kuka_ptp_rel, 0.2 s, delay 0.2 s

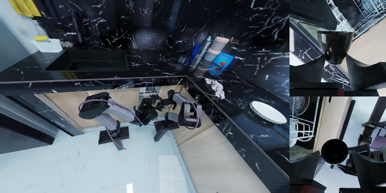R joints -17 55 28 -57 -60 76, 158 -105 -228, 29 82 -50, -94 15 -30, 86. L joints -94 73 28 12 -67 99, 152 -35 -188, 89 -39 -22, 11 66 -74, 54. Camera -260 122 335, 65 -23 -72, -22 -97 11

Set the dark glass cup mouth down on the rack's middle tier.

R: PTP_REL {A1 -5.67, A2 4.90, A3 2.98, A4 -7.89, A5 1.00, A6 -10.00}
R: GRIP(87.0)
L: PTP_REL {A1 0.39, A2 -0.14, A3 -0.03, A4 -0.23, A5 1.83, A6 -0.77}
L: GRIP(13.0)
